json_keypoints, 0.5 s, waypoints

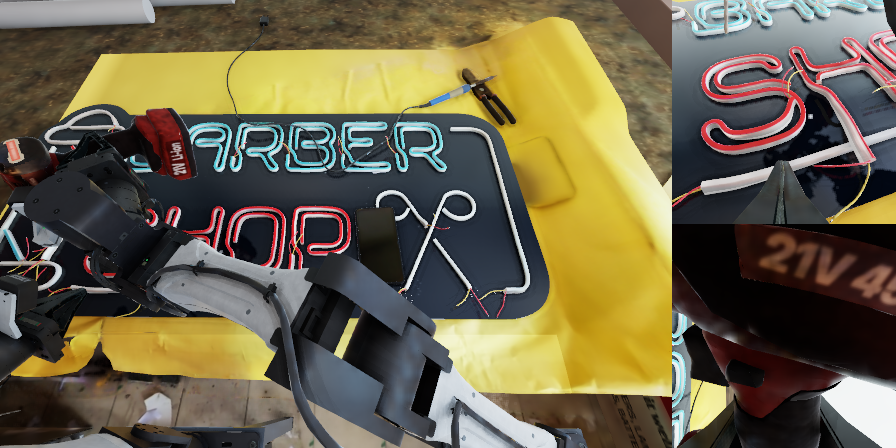R 382 353 230, 87 49 0, 0 0 100, 39. L 222 444 65, 85 -25 -46, -28 -96 -1, 0. Camera 72 13 558, 50 1 -87, 0 -100 -1
{"right": {"points": [277.4, 294.0, 230.1, 382.1, 352.6, 200.5, 382.1, 352.8, 259.6]}, "left": {"points": [119.1, 473.2, 120.3, 218.8, 433.9, 65.4, 224.4, 453.1, 65.5]}}

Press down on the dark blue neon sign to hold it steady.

{"right": {"points": [301.2, 278.9, 209.5, 405.8, 338.1, 202.8, 409.2, 330.7, 221.1]}, "left": {"points": [107.4, 490.4, 136.6, 208.7, 440.4, 94.7, 215.8, 459.1, 94.4]}}
